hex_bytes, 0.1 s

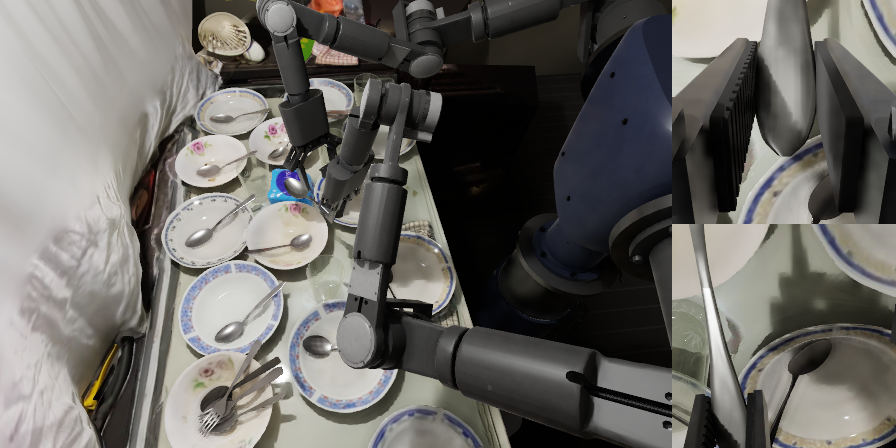R -35 653 576, 18 96 -22, 79 0 61, 72. L -5 666 495, -15 98 16, 72 0 69, 19. Camera 850, 0 82 57, 100 0 0

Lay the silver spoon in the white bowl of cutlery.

8198E57EC7FA80C8010008077178028627E1643FFF
